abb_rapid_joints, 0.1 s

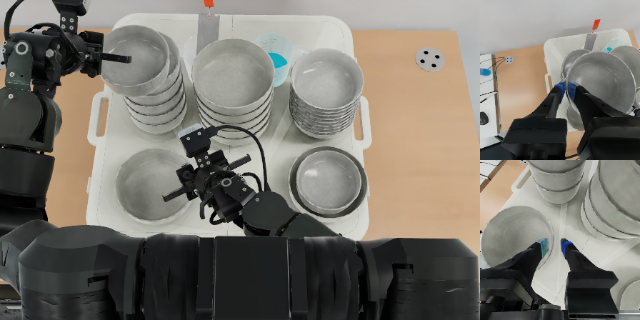R joints 20 -4 -54 56 20 -18 -24, 314 96 70, 60 37 -71, 50 -87 -2, 19. L joints -37 -39 14 83 -45 -2 70, 423 243 272, 63 -13 -77, -17 -99 2, 4. Camera -95 11 981, 42 0 -91, 1 -100 1
T_ROB_R: MoveAbsJ [19.5,-4.5,-54.3,55.5,19.8,-18.2,-23.7], vmax, fine, tool0;
T_ROB_R: g_MoveTo 19.2;
T_ROB_L: MoveAbsJ [-36.5,-38.5,14.1,83.0,-45.0,-2.3,69.9], vmax, fine, tool0;
T_ROB_L: g_MoveTo 4.4;

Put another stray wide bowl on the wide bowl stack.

T_ROB_R: MoveAbsJ [19.5,-4.5,-54.3,55.5,19.8,-18.0,-23.6], vmax, fine, tool0;
T_ROB_R: g_MoveTo 19.9;
T_ROB_L: g_MoveTo 0.0;
